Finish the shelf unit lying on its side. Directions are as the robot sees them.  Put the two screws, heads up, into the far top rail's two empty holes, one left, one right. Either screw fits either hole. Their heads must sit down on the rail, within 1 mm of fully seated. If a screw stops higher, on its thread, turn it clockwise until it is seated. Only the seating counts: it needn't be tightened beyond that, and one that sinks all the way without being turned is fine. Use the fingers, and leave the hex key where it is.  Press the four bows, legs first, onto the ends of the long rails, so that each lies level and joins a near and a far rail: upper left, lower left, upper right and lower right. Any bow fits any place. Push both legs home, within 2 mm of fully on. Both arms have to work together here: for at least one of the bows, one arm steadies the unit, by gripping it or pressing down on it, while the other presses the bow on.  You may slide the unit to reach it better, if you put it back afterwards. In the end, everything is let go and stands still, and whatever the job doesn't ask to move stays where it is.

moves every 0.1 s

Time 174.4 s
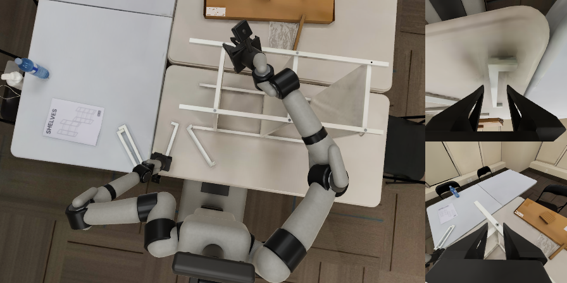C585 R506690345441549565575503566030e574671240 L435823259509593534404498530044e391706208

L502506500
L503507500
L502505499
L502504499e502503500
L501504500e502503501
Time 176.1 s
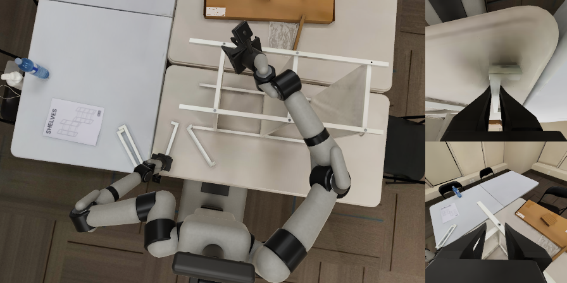C585 R506688343438547563571502570040e576670237 L436825259510594534405499530014e392708207

R525502479504491497510 L500483499
R528505474504490497500 L499478499
R525505472503490497500 L498476500
R524504472504491497500 L498477505495498498490
R521502469505491497500 L498479509492495495490
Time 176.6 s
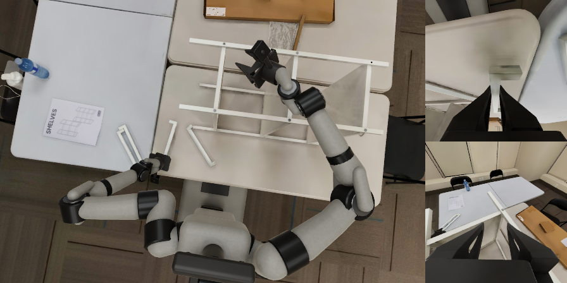C585 R517686330429544555558492581046e589667224 L436815259511595530404503527014e391695216

R520503467504491497500 L499479511491495493490
R519503467504493498500e520500468 L500479510490496493490
R517502467505494498500e519500467 L501480508489496493490
R515502466505493498500 L500480508489496494490
R516502466505494498500 L502479509490496493490
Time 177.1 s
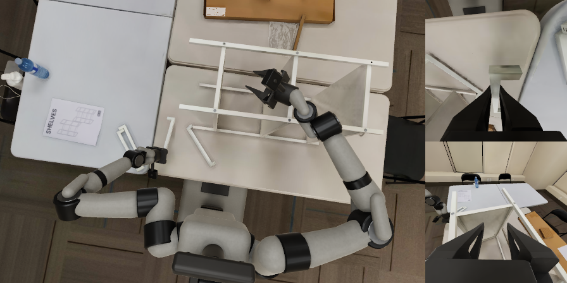C585 R524685312423541548545482587046e597665207 L436805263521597514403519518014e392688220

R514500465505495499500 L505480507490496493490
R512502464505495499500 L507481505489497493490
R512505464504495500500 L510480504489498492490
R512507464503495501500 L511480504489498491490
R512507465503495501500 L512480502489497491490
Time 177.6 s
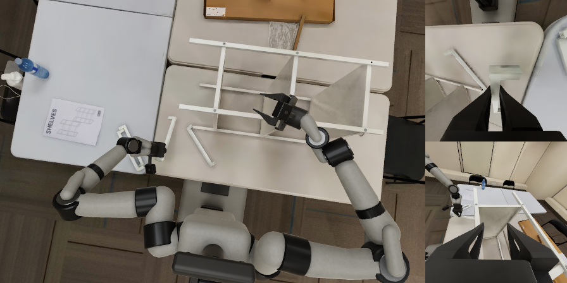C585 R529683294418536544536473589046e599657189 L439796265532595496406533510014e392690220

R512509465504496502500 L515481502489498492490
R512511465504496503500 L516481501489499492490
R512513465503496503500 L517481502489499492490
R512515466503496504500 L518480500488499493490
R512519467502496505500 L521479501489500493490
